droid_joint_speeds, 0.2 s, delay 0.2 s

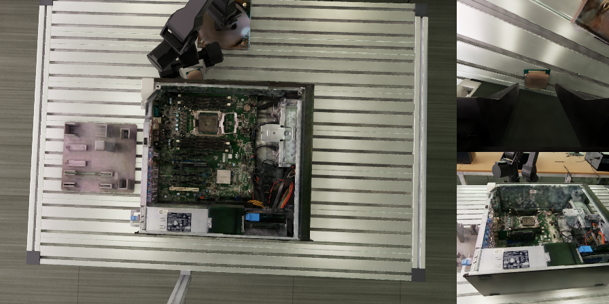R joints -49 67 28 -41 -18 119, 165 -103 28, 35 9 -93, -24 97 0, 61. Camera 467 -20 1399, -5 0 -100, 6 100 0

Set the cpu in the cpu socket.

[-0.01, 0.04, -0.05, 0.08, 0.00, -0.01, 0.30]
